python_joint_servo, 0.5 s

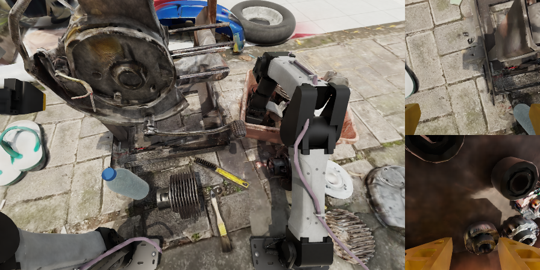R joints 2 146 130 -85 -7 107, 446 -194 25, -19 12 -98, -95 25 21, 38. L joints 40 92 113 -90 19 37, 282 393 312, 48 -2 -88, -2 -100 2, 94. Camera 53 3 565, 51 1 -86, 0 -100 -1
right.servo_j([0.030, 2.542, 2.262, -1.478, -0.116, 1.860])
right.gripper.move(0.038)
left.servo_j([0.690, 1.597, 1.976, -1.566, 0.332, 0.642])
left.gripper.move(0.094)

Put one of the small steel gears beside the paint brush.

right.servo_j([0.030, 2.534, 2.206, -1.460, -0.116, 1.863])
right.gripper.move(0.000)
